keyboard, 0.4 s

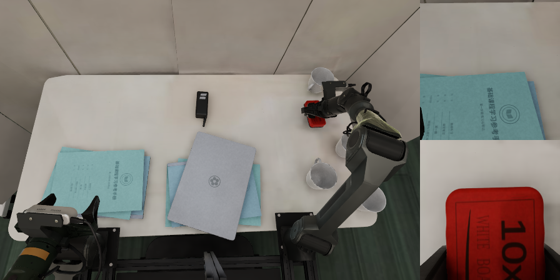R 441 821 467, -4 94 34, 100 1 8, 55. L -288 615 95, 7 53 85, 100 -6 -4, 100. Camera 864, 5 92 39, 100 -5 0

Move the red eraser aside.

R> a1 f19 x10
